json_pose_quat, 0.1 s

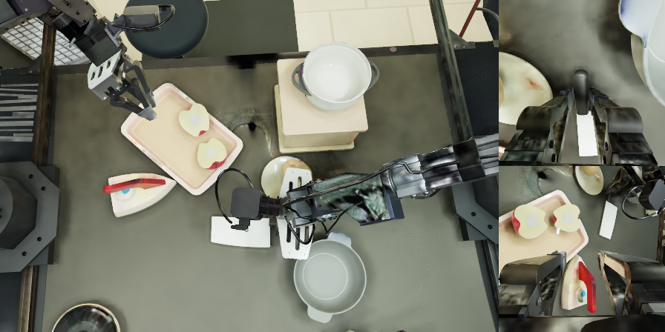R -146 -168 158, 45 52 -73, 79 14 59, 33. L 37 52 13, -1 -19 -98, 99 -12 1, 15. Camera 137 -13 774, -27 1 -96, 6 100 -1
{"right": {"position": [-0.146, -0.168, 0.158], "rotation": [0.035, 0.544, 0.753, 0.368], "gripper": 0.033}, "left": {"position": [0.037, 0.052, 0.013], "rotation": [0.067, 0.744, 0.661, -0.069], "gripper": 0.015}}

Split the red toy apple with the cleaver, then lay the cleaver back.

{"right": {"rotation": [0.034, 0.544, 0.753, 0.367], "gripper": 0.034}, "left": {"position": [0.036, 0.052, 0.011], "gripper": 0.034}}
